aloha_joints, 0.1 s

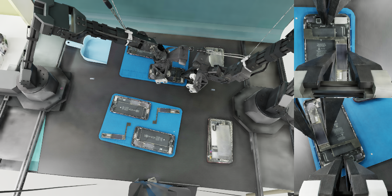R joints -21 9 64 2 -32 0, 133 -143 20, 30 70 -65, 92 -39 0, 0. L joints 17 33 -2 -19 36 32, 116 -75 23, -8 -44 -90, -100 6 6, 18. Camera -320 -8 778, 39 2 -92, 10 -99 2
[0.289, 0.582, -0.033, -0.330, 0.629, 0.562, 0.29, -0.362, 0.156, 1.120, 0.039, -0.558, 0.000, 0.00]

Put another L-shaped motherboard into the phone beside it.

[0.285, 0.532, -0.035, -0.326, 0.641, 0.557, 0.50, -0.366, 0.150, 1.118, 0.028, -0.531, 0.010, 0.00]
